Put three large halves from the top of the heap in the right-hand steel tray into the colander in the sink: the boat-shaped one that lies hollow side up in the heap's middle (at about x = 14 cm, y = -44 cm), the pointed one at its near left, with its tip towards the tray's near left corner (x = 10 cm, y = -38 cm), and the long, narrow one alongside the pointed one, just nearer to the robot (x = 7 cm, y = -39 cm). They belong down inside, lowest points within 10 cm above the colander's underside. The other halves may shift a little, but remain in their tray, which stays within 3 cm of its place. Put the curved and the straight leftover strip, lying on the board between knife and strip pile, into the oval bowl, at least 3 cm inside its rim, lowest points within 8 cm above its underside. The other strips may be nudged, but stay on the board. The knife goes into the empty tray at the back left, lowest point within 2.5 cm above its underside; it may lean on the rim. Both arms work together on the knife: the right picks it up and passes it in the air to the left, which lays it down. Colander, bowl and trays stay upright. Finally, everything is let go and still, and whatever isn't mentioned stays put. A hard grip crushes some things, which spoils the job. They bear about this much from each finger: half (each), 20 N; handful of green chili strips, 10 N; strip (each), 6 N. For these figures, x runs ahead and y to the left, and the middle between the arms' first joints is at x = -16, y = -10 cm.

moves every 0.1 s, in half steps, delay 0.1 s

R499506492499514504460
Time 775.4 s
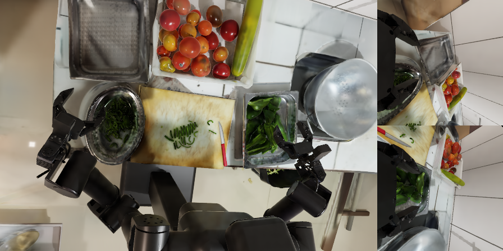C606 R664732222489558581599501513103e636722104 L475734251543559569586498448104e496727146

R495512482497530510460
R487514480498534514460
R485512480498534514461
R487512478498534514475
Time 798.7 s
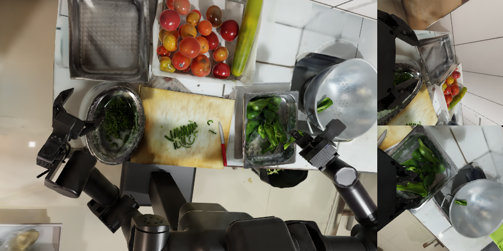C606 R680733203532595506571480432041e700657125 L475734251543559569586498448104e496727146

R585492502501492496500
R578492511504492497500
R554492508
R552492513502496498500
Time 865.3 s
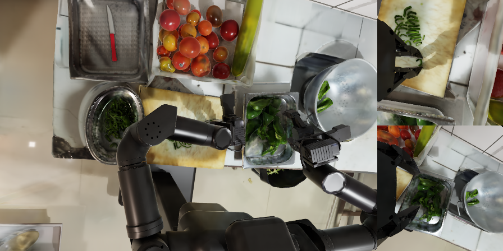C606 R655719219516597519530513406103e699649145 L593765218500600501600500505028e512675222

L498478500
L501468504
L501464506
L501464506
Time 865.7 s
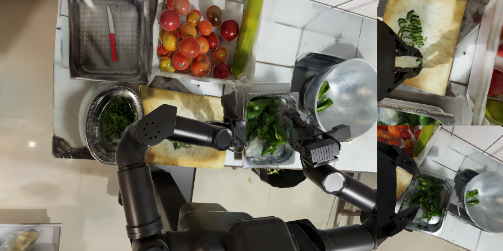C606 R655719219516597519530513406103e699649145 L593761217499600500600501505028e511674222

L501470506
L501482506
L501492504
L501496504
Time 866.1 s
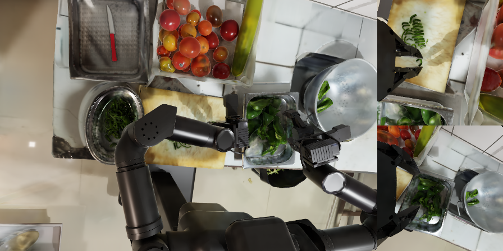C606 R655719219516597519530513406103e699649145 L593757217500600500600500505028e510672222

L501496504
L501496504
L501496504
L501498504
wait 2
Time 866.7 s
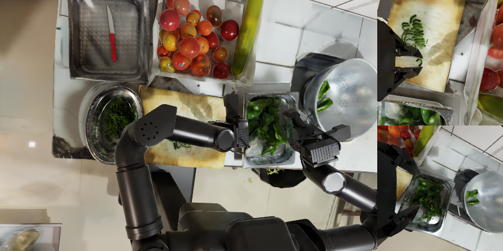C606 R655719219516597519530513406103e699649145 L593757217500600500600500505028e510672222

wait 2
L495500505e492500499
L483500519502502498500e476496499
L463500538506504497500e455490498
L444498557510506497500e433484496
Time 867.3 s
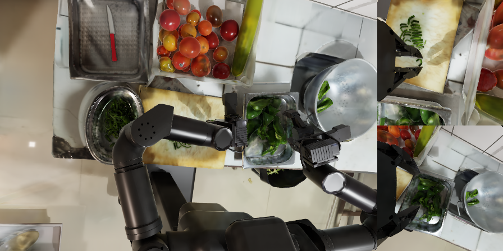C606 R655719219516597519530513406103e699649145 L591757220501600502600499503028e507671222

L423496566510506497500e416480490
L401494571512506496500e398474482
L383492572512508496500e385470470
L368490564512510498500e379470457
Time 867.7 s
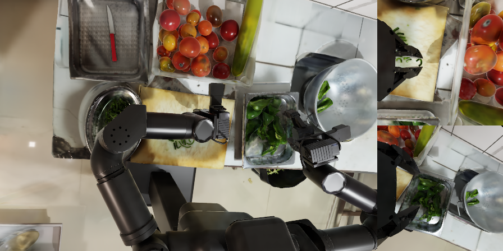C606 R655719219516597519530513406103e699649145 L575756232504600509600496496028e490667219

L356486553512508498500e374468441
L348484536510508501500e376468427
L341484519508508501500e382470414
L342486499506508501500e391474401
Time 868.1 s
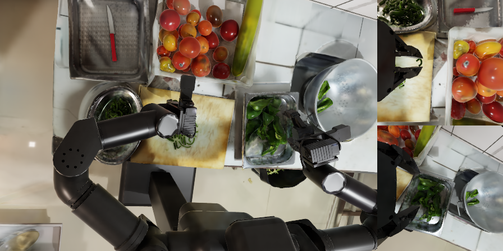C606 R655719219516597519530513406103e699649145 L548753241506598516599496487028e466662207

L346488480503508504500e401480391
L355490464501506504500e417486387
L370492452498504502500e431490385
L384496442496504503500e445494389
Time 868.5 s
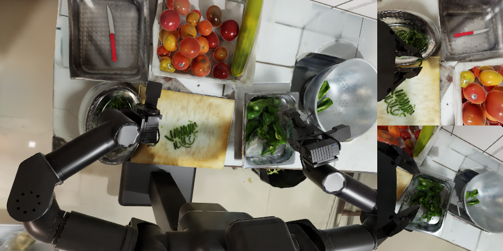C606 R655719219516597519530513406103e699649145 L515751235505598517598499478028e447658184

L400498440496502503500e459498397
L419502441496502503500e470500407
L435504443e481502424
L457502458496500501500e488504443
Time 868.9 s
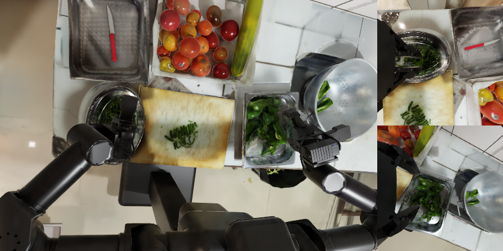C606 R655719219516597519530513406103e699649145 L499751224503599515597501476028e440657168

L476498477e493504469
L493498493e498502488
hold
hold
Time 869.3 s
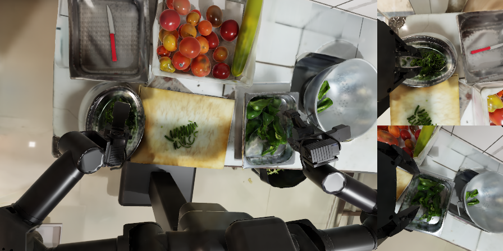C606 R655719219516597519530513406103e699649145 L494751220503599514597501476028e439658161

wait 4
L500510500
L500516500
L500518498
L500518498
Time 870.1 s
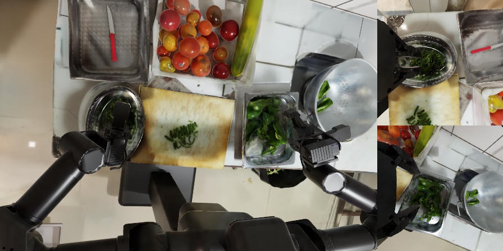C606 R655719219516597519530513406103e699649145 L495753220503599514597500476028e439658161

L500518498
L502516498
L502510498
L500508500498500500514
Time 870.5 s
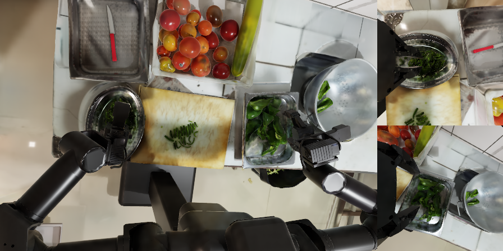C606 R655719219516597519530513406103e699649145 L495756220503599514597500476028e439658162

L500506500498500500514
L500504500500500500511
L500502498500500500505
L500490498
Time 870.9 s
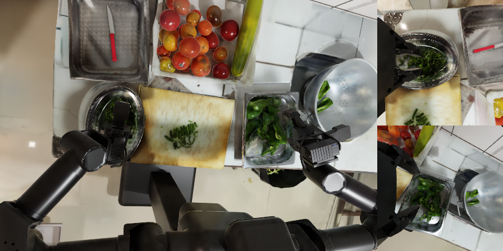C606 R655719219516597519530513406103e699649145 L495756220503599514597500476040e439658163

L500480498
L501472504
L501470504
L501482504
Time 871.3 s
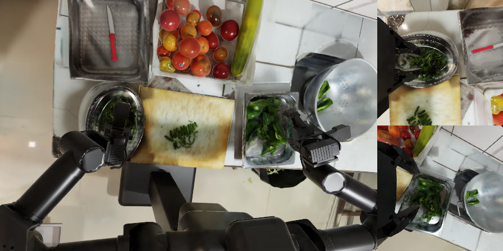C606 R655719219516597519530513406103e699649145 L495753219503599513597500476041e439658162

L499492504
hold
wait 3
L493486507504498497500e498500488
L475452520512496496500e495498454
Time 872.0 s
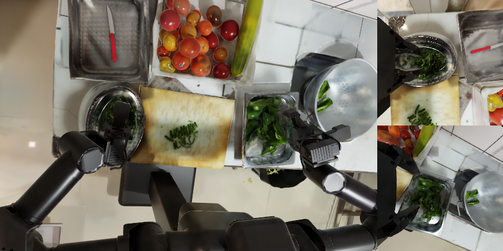C606 R655719219516597519530513406103e699649145 L495751220504599514597500476042e438658159

L452414531523490493500e494500418
L436394532529486494500e499504395
L430402520528486496500e503508398
L451432509518490497500e506508430
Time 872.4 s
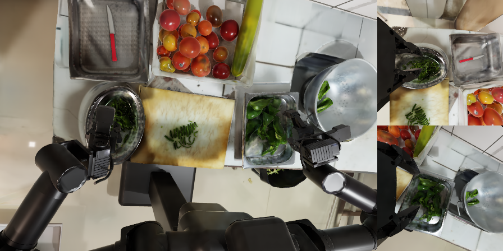C606 R655719219516597519530513406103e699649145 L483733225506595530598499482042e438658145

L474468504508496501500e504504469
L494490501
hold
hold
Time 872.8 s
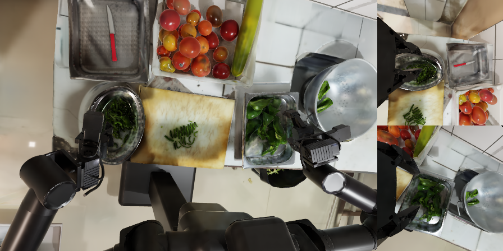C606 R655719219516597519530513406103e699649145 L480729225505594534599500484042e438659139

hold
hold
hold
hold
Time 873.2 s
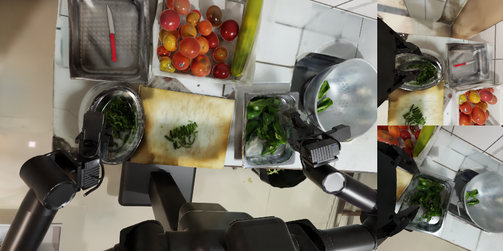C606 R655719219516597519530513406103e699649145 L480729225505594534599500484042e438659139

hold
hold
hold
hold
